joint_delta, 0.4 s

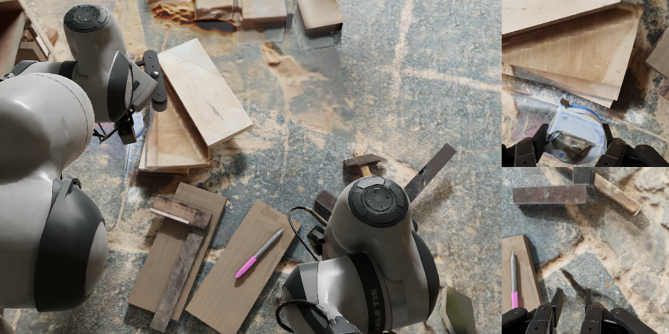R joints 20 -14 7 -155 1 141 56, 358 -107 178, 1 -2 -100, -51 -86 1, 29. L joints -16 23 24 -120 -10 140 76, 580 367 121, 0 4 -100, -89 -46 -2, 64. Camera 125 -3 1078, 40 9 -91, 22 -98 0

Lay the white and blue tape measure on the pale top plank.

R499482499490520485480501 L523726433878506331446460
